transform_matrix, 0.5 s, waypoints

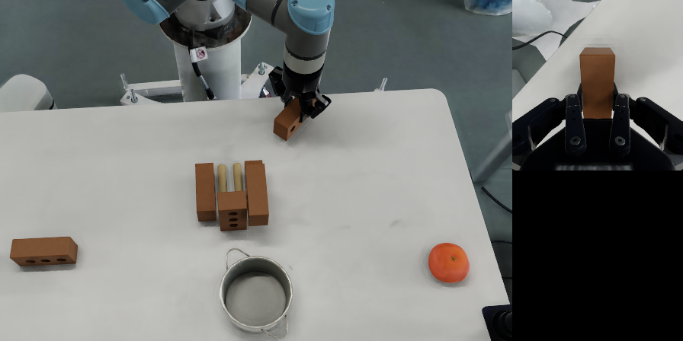R 225 328 50, 0 0 -100, 26 97 0, 38. Camera 842 485 973, -43 -17 -88, -40 92 2
matrix: -0.966 0.259 0.004 0.225 0.259 0.966 -0.003 0.328 -0.004 -0.002 -1.000 0.050; gripper: 0.038

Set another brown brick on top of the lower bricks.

matrix: -0.628 0.779 0.002 0.347 0.779 0.628 -0.003 0.273 -0.004 0.000 -1.000 0.107; gripper: 0.000
